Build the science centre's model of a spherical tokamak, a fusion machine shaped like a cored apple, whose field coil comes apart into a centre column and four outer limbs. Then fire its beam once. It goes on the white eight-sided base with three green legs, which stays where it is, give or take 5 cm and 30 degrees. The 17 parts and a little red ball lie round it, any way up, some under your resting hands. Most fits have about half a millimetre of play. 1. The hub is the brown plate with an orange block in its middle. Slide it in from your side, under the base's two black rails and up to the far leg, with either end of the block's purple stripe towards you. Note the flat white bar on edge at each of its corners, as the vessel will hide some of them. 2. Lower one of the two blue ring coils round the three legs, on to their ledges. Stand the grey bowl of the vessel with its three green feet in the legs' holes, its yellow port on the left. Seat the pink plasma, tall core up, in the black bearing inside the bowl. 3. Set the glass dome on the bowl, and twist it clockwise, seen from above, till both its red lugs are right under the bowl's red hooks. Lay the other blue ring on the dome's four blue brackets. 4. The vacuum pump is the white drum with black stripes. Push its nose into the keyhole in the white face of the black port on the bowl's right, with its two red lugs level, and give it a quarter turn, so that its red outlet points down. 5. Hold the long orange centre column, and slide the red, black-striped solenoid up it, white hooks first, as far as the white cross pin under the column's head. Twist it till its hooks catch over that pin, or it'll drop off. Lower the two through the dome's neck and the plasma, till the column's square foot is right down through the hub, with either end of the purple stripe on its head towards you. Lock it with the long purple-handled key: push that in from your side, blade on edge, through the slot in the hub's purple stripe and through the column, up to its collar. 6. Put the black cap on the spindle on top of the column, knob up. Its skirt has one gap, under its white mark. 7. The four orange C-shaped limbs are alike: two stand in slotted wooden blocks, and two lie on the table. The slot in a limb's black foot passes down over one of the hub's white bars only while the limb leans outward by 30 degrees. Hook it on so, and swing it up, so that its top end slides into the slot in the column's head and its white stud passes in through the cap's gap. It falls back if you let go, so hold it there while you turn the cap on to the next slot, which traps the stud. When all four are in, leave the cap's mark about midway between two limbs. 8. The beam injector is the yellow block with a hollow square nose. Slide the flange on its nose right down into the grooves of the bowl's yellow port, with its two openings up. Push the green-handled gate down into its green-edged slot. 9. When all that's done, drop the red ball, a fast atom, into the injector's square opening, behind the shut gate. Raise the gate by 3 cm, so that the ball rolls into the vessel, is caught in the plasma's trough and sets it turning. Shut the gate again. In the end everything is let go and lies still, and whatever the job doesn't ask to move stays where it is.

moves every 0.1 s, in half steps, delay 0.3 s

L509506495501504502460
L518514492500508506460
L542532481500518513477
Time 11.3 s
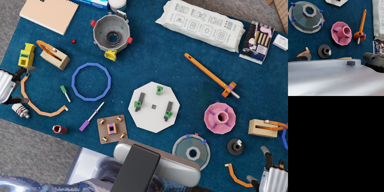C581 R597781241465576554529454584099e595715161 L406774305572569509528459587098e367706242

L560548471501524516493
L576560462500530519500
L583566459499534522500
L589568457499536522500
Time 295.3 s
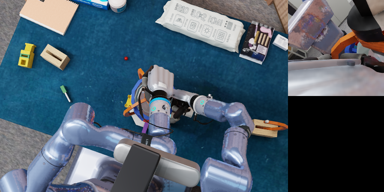C581 R523784279435537433464563569017e552690235 L512767299493598480528521594041e465694265

R565482518508500493500 L496450501495500480500
R591480501516500484500 L488452502490500465500
R607478493521504480500 L477476501487504462500
R609480490523504480500 L480500498486506460500
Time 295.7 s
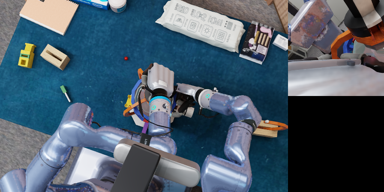C581 R529782284436538433464562570017e553692235 L512760299496598480528521594041e462691266

R610480488523506480500 L476514498485506461500
R608478489523506480500 L478516499486506460500
R608478489523504480500 L478520497486506460500
R608480489523504480500 L477522495486506460500e387518511
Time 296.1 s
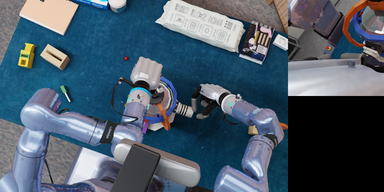C581 R550777283444557441472555579017e559685228 L507756301524593472533520592041e442686273

R608480489523506482500 L478520497488506464500e399522502
R606480487523504482500 L480520496489506468500
R607480487523506480500 L485514494490502478500
R606482487523506480500 L491508492494502487500
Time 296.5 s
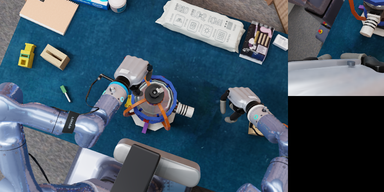C581 R573773280454575453481544588017e566679217 L503760303549579464540516590041e420690278

R607490487524506477500 L502498495499502492500
R607500487525508473500 L503496497
R595516487523514469500 L505494496
R583530489523518467500e543518439 L504494499
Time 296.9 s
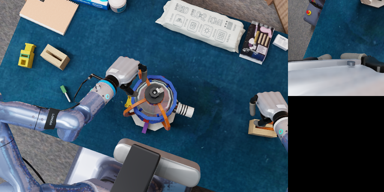C581 R596770278468589467488531594017e574678207 L500763303559570459544515589041e408694278

R555532494521518474500e542528450 L504496499
R533528491513518487500 L502496499
R521532495513516489500
R523530492508512487500
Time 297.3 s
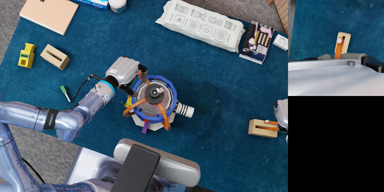C581 R615774276493598484499516599017e581681198 L500763302559569459544515589041e408695278

R525534492511518488500
R536538494515516476500
R521534495512514485500
R516520497508508493500
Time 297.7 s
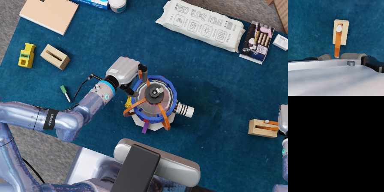C581 R622779274507599491508508599017e585686196 L500762302559569459544514589041e408695278

R510506499505504496500
R505504496
hold
hold
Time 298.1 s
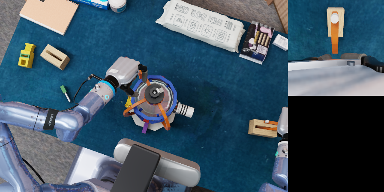C581 R626785274517599497515500599017e587692201 L500762302559569459544514589041e408695278

hold
R503516497498500501506
R506526498498500501506
R506526498500500500505
R506520498
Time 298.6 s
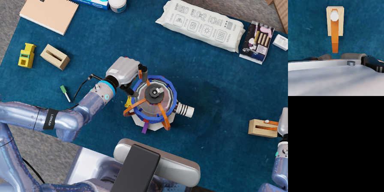C581 R626785274517599498516500599017e588693202 L500762302559569459544514589041e408695278

R506516498
R504508501
R504508501
R506512500
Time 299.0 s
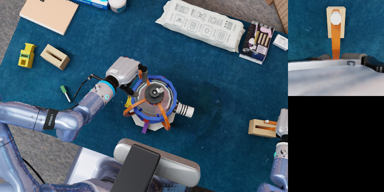C581 R627790273517599497516500599019e589697203 L500762302559569459544514589041e408695278

R506514498
R504510499
R502504499
hold
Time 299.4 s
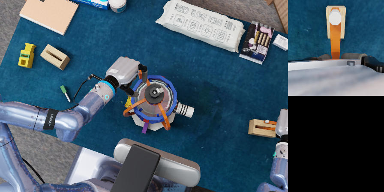C581 R627793273517599497516500599019e590699204 L500762302559569459544514589041e408695278

hold
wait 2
R502500499500500500477
R502500499500500500477
R502500499500500500494
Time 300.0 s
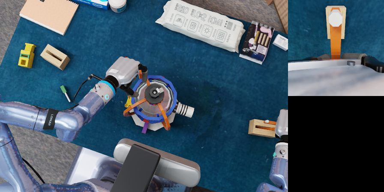C581 R627794273517599497516500599019e590700204 L500762302559569459544514589041e408695278

R500500500500500500495
R500500500500500500495
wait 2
R500480500
R500460500
R499440504
R497432503
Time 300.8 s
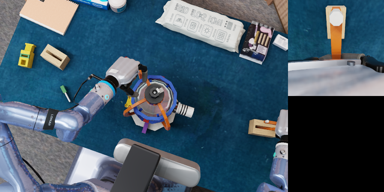C581 R628793273517599497516500599009e590699203 L500762302559569459544514589041e408695278

R497424503
R497424503
R495456504
R495488504
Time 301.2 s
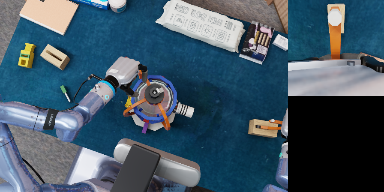C581 R628781273517599497516500599009e587690200 L500762302559569459544514589041e408695278

R494502500
R494500502
R494500502
R497498503
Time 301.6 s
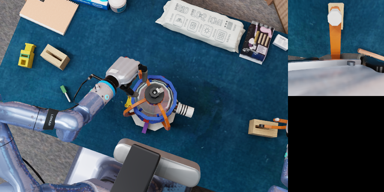C581 R628774273517599497516500599009e584684197 L500762302559569459544514589041e408695278

R499498503
hold
hold
R492500509501498502495
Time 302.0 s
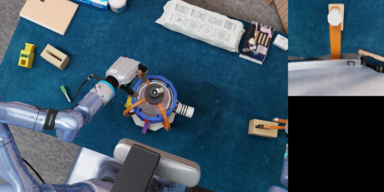C581 R628774273517599497516500599009e584684197 L500762302559569459544514589041e408695278

R484504516499496504495
R462510532499490509495
R445518544498484511495
R433522557496480514495
R426524561495478516495
R423524564495476516495
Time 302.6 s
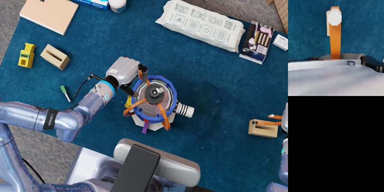C581 R622775278512599498511501599009e584685198 L500762302559569459544514589041e408695278

R423524564495476516495
R424526564497476516495
R424526564496476514495
R424526564494476515495
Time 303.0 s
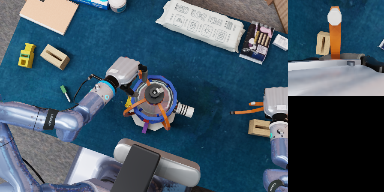C581 R606780291498600497496503600009e585690204 L500762302559569459544514589041e408695278

R425524566496474514495
R426526563498474511495
R424528562498474513495
R423526564497474516495
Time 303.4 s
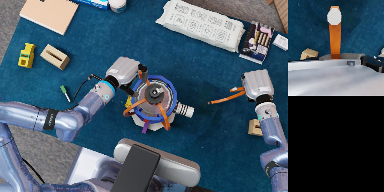C581 R590784305484598493480504598009e584698213 L500762302559569459544514589041e408695278

R422528562496474514495
R432528548499478509495
R446530533498482507495
R471524514499492503495
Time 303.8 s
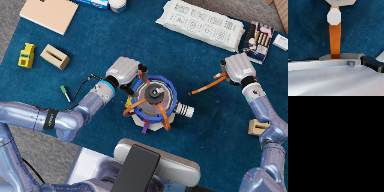C581 R574789319473595488464501593009e578710227 L500762302559569459544514589041e408695278

R486520496
R497508497
hold
hold
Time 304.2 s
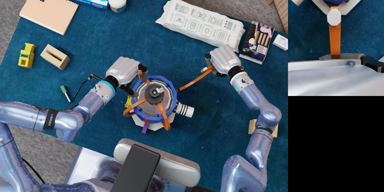C581 R564794325471594484454500589009e572723234 L500762302559569459544514589041e408695278

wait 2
R497508497
R494516494
R478516484
R470510481
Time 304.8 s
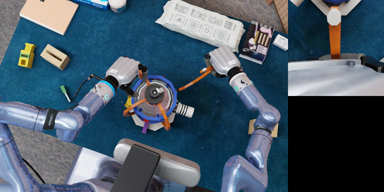C581 R564795325470594485455500589009e572722233 L500762302559569459544514589041e408695278

R477502487499504503495
R480496492
R482494491
R478494491
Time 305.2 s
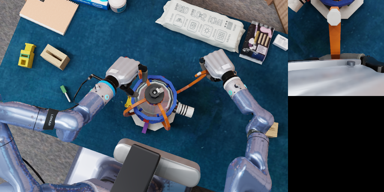C581 R560798322471594484455501589009e573718232 L500762302559569459544514589041e408695278

R485494493
R487496494
R487498494
R485500493
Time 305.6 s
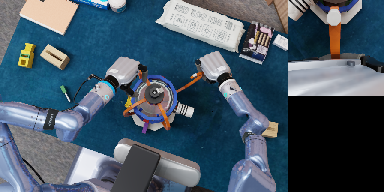C581 R556797320470594485456501590009e574714231 L500762302559569459544514589042e408695278

R487500494
R492500496
R496500495
R497500497
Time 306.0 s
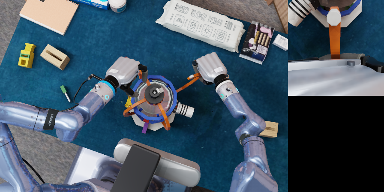C581 R553796319470594485456500590009e575713230 L500762302559569459544514589042e408695278

hold
hold
hold
R502502495
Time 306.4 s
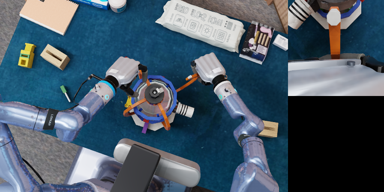C581 R552796319470594485456500590009e575712230 L500762302559569459544514589042e408695278

R502502495
R503502497
hold
hold
hold
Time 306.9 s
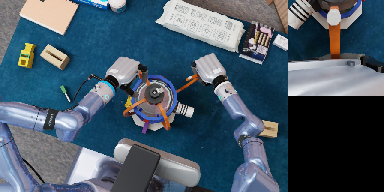C581 R552796318470594485456500590009e575712230 L500762302559569459544514589042e408695278

hold
R500502500
R500502500
R500504500
R499504503
R498504505
R499502503
R499502496
R500502494
R500502494
